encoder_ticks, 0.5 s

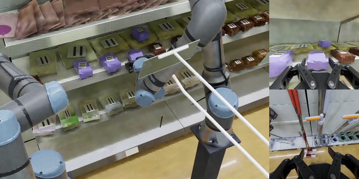R joints -73 -54 -112 -76 81 16, 379 -426 328, 49 -1 -87, -2 -100 0, 87. L joints -206 -105 -133 -147 -20 203, -506 209 28, -98 14 -14, 14 99 0, 87. Camera 716 -355 1080, -66 30 -69, 41 91 0
1218,1433,777,1180,2974,2227,87,-300,856,537,378,1820,4353,87

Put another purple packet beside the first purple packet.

1218,1433,777,1180,2974,2227,87,-314,841,544,396,1813,4342,32
